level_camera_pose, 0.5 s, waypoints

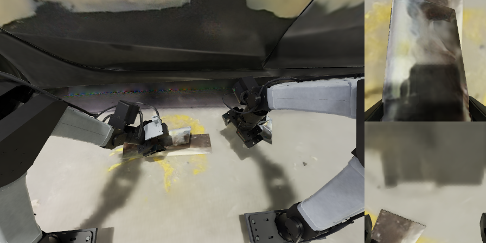R 235 576 266, 1 100 3, 53 2 -85, 98. L -50 610 246, 70 70 15, 23 -1 -97, 69. Camera 670, 4 88 48, 100 -5 0
R559644316501600503553502415098 L488652311570570515523499403069

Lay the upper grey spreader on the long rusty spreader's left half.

R576645324509597521577506437098 L469655309573568505509498400064
